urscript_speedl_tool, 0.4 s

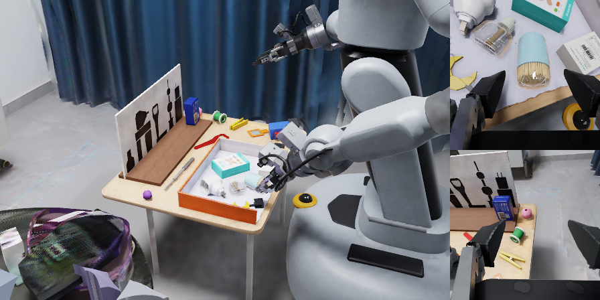R 99 545 1476, -87 46 19, 26 10 96, 73. L 98 715 1028, -39 70 60, 63 -27 73, 69. Camera 756, -1 51 86, 100 1 0

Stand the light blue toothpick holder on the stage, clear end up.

speedl(in_tool([-0.001, 0.000, -0.001, 0.00, 0.00, 0.00]), a=5) # right
rq_move(64) # right
speedl(in_tool([0.001, 0.001, 0.027, 0.00, 0.00, 0.00]), a=5) # left
rq_move(78) # left
